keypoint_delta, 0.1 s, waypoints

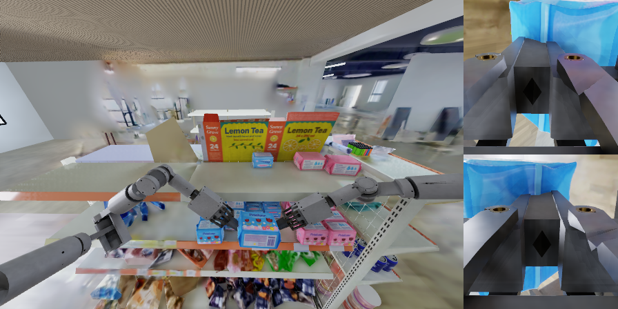R 173 487 343, -83 55 -5, 55 83 -11, 0. L 13 481 342, 74 66 -12, 67 -73 12, 0. Base. Camera 769, -1 44 90, 100 1 0

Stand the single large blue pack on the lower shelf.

R499518503499499502499499503 L499517500499503506498503508 B500500500
